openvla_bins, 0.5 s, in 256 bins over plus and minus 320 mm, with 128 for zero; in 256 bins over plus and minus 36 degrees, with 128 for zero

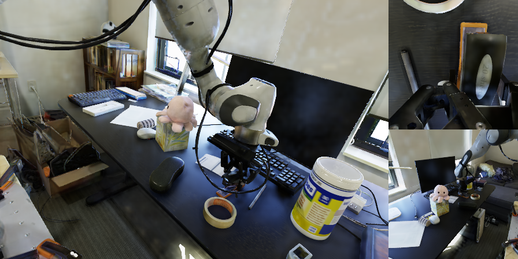R 132 179 704, -17 90 41, -68 -41 61, 51. Camera 466, 16 -89 -42

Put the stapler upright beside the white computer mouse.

128 126 127 128 128 129 0
